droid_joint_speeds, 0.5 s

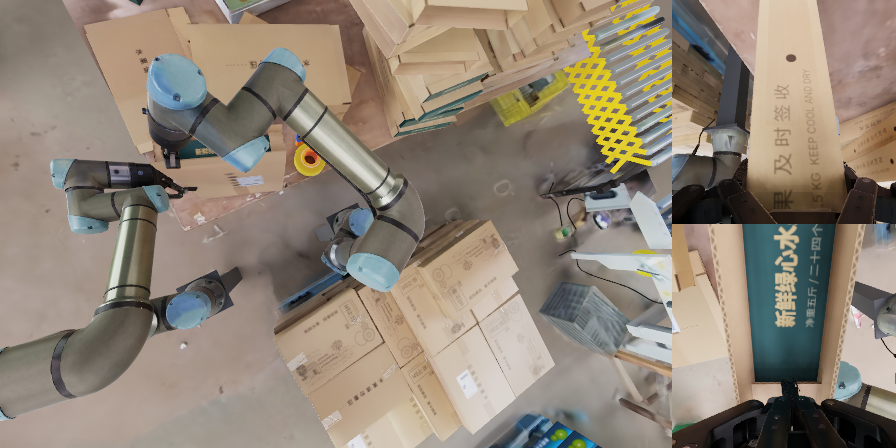R joints 120 -89 73 -91 -76 -40, 381 126 483, 11 36 -93, -96 28 0, 0. L joints 77 -88 123 -119 -150 98, 386 138 227, -25 -83 -50, 96 -29 0, 74. Camera 73 -7 1197, -3 -22 -97, -43 -88 21

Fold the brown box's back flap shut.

[-0.11, -0.04, -0.34, 0.75, -0.30, -0.18, 0.54, 0.00, 0.00, 0.00, 0.00, 0.00, 0.00, 0.62]
